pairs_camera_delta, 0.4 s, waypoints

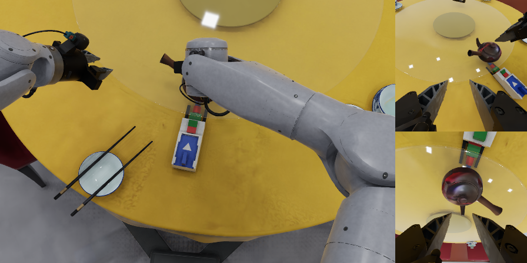R 18 -163 878, -1 -21 98, -100 2 -1, 40. L -224 -152 838, 42 -17 89, 73 65 -22, 43. Camera 940, 0 -31 -95

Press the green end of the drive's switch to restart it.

R: position x=-24 y=+102 z=+16 rotation rx=-14.2 ry=-1.4 rz=+1.2 grip=-1 | L: position x=+0 y=+0 z=+0 grip=-1
